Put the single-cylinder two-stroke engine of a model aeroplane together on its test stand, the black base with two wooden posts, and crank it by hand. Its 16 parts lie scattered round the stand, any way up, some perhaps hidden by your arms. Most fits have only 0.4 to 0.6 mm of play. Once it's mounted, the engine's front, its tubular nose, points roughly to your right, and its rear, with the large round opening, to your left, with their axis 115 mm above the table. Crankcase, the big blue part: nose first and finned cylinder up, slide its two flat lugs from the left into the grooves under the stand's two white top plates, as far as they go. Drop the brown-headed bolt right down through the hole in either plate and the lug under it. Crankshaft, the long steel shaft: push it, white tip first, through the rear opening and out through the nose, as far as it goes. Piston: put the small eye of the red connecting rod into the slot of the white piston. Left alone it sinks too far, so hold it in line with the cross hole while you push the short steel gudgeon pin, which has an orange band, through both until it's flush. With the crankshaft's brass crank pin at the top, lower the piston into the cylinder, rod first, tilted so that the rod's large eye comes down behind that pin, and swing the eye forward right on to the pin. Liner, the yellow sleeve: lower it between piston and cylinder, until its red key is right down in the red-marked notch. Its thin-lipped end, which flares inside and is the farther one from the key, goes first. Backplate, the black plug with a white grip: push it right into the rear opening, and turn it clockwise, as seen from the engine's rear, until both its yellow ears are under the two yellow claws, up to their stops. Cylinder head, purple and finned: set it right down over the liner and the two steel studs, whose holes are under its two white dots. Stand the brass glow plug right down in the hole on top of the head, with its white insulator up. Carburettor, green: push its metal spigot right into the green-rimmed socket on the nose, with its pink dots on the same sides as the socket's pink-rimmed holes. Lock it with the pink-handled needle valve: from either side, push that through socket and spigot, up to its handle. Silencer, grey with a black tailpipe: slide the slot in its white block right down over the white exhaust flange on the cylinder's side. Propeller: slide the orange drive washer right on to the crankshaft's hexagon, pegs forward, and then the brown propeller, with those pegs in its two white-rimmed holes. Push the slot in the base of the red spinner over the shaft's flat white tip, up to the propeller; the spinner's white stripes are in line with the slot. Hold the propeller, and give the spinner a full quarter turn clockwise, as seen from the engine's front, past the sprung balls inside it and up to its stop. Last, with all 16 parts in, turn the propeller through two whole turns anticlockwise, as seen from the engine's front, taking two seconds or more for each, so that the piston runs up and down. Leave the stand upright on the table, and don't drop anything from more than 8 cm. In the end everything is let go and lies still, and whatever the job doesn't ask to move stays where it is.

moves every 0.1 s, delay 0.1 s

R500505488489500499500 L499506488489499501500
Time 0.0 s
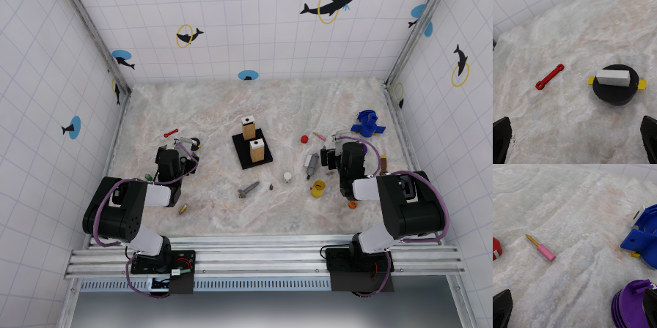C561 R574718392505546589598480504093 L432717391492541591592539491093

R501510475479501499500 L497512475478498502500
R499480477480501499500 L499482476479497500500
R495444486487502501500 L502447485485496498500
R493428487487503502500 L505432485485495496500
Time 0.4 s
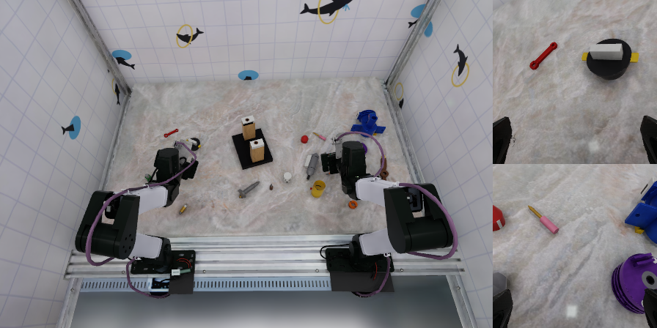C561 R574717387506558581598480508093 L432715386492553584591538485093

R494432478481504503500 L504438477479493495500
R488439472472505504500 L510445470470491491500
R482441468467506505500 L516446467465489488500
R476445463462507506500 L521449462461486486500
